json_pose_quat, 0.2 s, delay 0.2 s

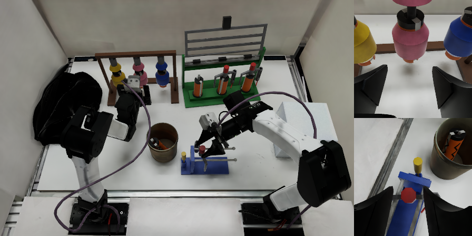R 181 -57 165, -31 86 -40, 95 32 -3, 46. L 487 193 105, 99 -7 -8, -7 -100 1, 73. Camera -178 14 954, 52 1 -85, 0 -100 -2
{"right": {"position": [0.181, -0.057, 0.165], "rotation": [0.454, -0.492, -0.675, -0.310], "gripper": 0.046}, "left": {"position": [0.487, 0.193, 0.105], "rotation": [0.026, 0.735, -0.021, 0.677], "gripper": 0.073}}

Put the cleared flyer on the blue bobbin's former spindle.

{"right": {"position": [0.182, -0.058, 0.160], "rotation": [0.442, -0.491, -0.682, -0.313], "gripper": 0.002}}
